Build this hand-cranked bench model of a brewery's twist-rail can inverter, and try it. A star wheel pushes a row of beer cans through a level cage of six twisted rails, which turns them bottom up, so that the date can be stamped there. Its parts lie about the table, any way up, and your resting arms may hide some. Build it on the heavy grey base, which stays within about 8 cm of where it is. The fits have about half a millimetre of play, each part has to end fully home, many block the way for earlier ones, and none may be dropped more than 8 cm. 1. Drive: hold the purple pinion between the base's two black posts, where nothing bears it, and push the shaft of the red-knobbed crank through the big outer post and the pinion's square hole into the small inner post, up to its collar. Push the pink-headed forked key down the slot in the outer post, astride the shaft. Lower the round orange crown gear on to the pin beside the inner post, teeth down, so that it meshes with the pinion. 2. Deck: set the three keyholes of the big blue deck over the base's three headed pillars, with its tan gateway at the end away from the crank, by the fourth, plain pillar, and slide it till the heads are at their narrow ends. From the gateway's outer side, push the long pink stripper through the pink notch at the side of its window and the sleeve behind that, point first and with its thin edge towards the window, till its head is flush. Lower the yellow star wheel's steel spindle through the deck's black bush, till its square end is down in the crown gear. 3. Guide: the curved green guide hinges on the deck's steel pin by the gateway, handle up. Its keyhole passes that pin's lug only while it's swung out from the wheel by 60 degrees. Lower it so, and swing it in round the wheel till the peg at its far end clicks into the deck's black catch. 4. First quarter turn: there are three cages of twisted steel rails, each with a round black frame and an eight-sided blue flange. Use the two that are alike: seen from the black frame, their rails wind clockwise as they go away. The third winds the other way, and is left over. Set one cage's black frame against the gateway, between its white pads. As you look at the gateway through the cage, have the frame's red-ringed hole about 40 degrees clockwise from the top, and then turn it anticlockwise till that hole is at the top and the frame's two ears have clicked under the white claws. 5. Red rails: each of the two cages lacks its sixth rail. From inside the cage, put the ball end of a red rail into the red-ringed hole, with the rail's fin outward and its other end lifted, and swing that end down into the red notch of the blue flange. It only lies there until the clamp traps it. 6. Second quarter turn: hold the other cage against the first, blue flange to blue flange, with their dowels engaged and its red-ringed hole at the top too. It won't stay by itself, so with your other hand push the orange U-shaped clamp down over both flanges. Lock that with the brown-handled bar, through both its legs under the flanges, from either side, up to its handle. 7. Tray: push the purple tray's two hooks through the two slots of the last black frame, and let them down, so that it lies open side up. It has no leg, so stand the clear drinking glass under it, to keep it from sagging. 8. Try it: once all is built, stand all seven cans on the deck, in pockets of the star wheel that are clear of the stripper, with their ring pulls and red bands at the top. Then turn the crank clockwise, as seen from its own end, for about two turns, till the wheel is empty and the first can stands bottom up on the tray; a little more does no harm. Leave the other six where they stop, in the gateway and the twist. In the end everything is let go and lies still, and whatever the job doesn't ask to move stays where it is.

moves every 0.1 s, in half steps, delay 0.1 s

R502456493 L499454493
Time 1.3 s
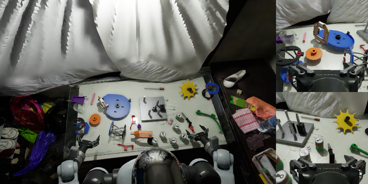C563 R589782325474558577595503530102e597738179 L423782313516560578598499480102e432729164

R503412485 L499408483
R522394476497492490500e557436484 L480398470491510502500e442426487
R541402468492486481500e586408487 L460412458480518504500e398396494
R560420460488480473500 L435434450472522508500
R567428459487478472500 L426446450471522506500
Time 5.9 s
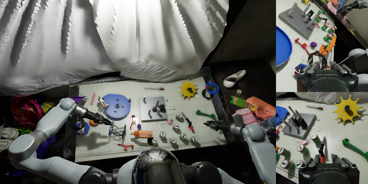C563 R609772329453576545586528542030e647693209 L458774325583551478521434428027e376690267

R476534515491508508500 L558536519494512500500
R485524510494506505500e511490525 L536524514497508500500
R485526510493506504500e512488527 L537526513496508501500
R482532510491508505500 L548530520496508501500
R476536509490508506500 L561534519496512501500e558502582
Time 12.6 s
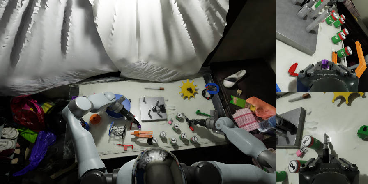C563 R589803343451579537587547514017e655692246 L504804332570555455510430429018e421691317

L500502500500500500482
L500502500500500500482
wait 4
R500472500 L500480500
R500444503501498502490 L501458502
R501444520515486503490 L509442514507498496490
R503460529524474503490 L518438521512496495490
R511478525521474503490 L526436525516496494490
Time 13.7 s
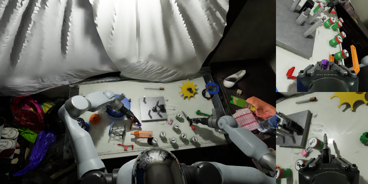C563 R589795344446576537584547526017e655692242 L505795335572556459510433426018e418685315

R513482525521476503490 L532434528519498492490
R510488518514484501490 L523454518513498494490
R509492516513484500490 L521456519513498494490
R504488520518478503490 L528448526518498493490
R507492518514484501490 L523454525513498494490
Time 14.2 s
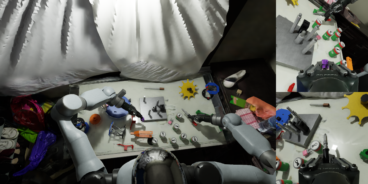C563 R590790348437569537576542550017e655692246 L511782342576558470510445417018e415676312

R509496514513482500490 L525454523513498494490
R500492516517476501490 L529450531519496495490
R503496516511484501490 L526454525517496496490
R503498516513482500490 L529458522517498496490
R497494518518472500490 L534456528523498496490
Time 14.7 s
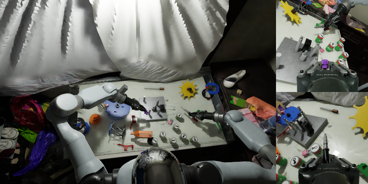C563 R590789350431564534565536567017e655692253 L517773350579559481511457410018e413669309

R500496516510482499490 L525464521516498497490
R500498516512482498490 L525470518516498500490
R494496518517474499490 L533470527523496502490
R489498525520470499490 L544460531528498502490e500480494
R489500525519470497490e484486571 L546468527527500504490e506486498
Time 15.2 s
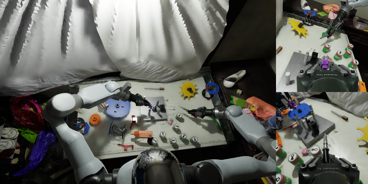C563 R588788353424560526548524584017e653691264 L525764359579562497514477404018e414664308

R487504524516468497490e481484576 L542486522525500505490
R484502527517468496490 L542500519526502509490
R478504529517468496490 L539518509523504515490
R474506525515466496490 L538528505521506516490
R464510528512468495490 L531542500519506516490
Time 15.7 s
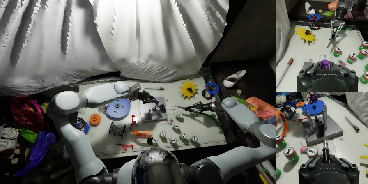C563 R584789357420559513524511597017e648690280 L534765365573567510515498401018e419661310

R461512528510472497490 L525546495513506515490
R469512519507478496490e465496561 L516540491509506514490
R477510517505484496490e470492549 L512532495506504510490
R482508513502486496490 L507528496505504509490e512514511
R482504513503488497490 L505528496505504509490e506516508
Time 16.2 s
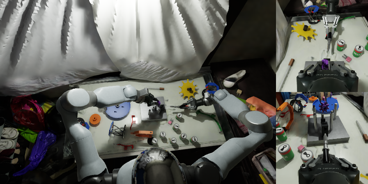C563 R575793361421561499502504600017e640690295 L539776364565575514510511401018e428661314

R485504510503492497490 L507518499504502505490
R488502508502494499490 L506512498503502503490
R490502506503494500490 L506512498503502503490
R490502506503494500490 L504512499504502505490
R490502506502494499490 L503512497502502506490
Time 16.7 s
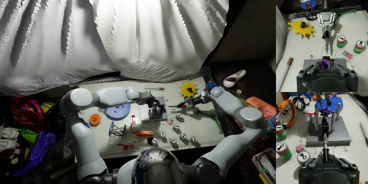C563 R573794362421562496497502600017e637691300 L540779364563576516508513401018e430663316

R490500506502494499490 L502512496e495516504
R494500505 L502508499e490518503
Re491494511
Re494492508
R501496504
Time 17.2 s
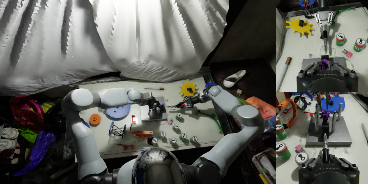C563 R571795362422562494493502600017e635691302 L541781363562577515507514401018e430666317

R500494506
R501496504
R500496503
R500496503
R500496503
R500496503
R500496503
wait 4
L498506501501500502490
L497512500
